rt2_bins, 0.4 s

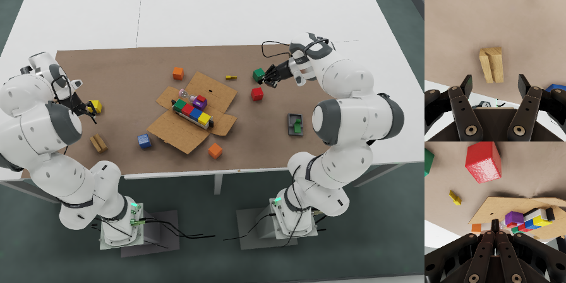R 533 -286 149, 12 70 -70, -99 17 0, 0. L 356 537 96, -42 -23 -88, 50 -87 -1, 68. Camera -234 -6 1111, 43 -3 -90, -5 -100 1

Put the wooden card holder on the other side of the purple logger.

0 128 128 128 128 128 128 255 126 129 127 128 129 129 58
